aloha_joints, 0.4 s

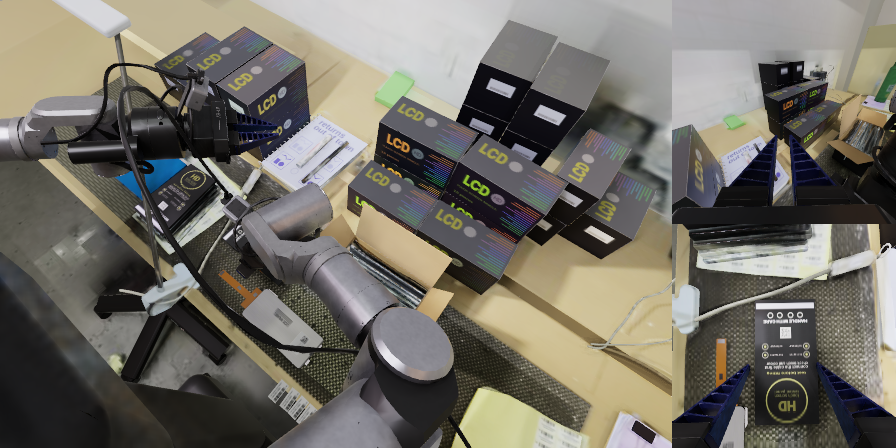R joints -69 -27 75 -86 111 -55 74, 332 87 27, 0 45 -89, 100 0 0, 96. L joints -11 64 -26 -115 -17 -1 19, 467 145 240, 76 -64 -12, -64 -77 0, 19. Camera 176 -238 749, 37 30 -88, 63 -78 0
[-0.185, 1.109, -0.459, -2.008, -0.293, -0.015, 0.336, 0.19, -1.200, -0.463, 1.308, -1.507, 1.940, -0.966, 1.289, 0.93]

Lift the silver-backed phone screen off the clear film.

[-0.185, 1.109, -0.459, -2.008, -0.293, -0.015, 0.336, 0.20, -1.222, -0.489, 1.293, -1.565, 1.935, -0.997, 1.323, 0.94]
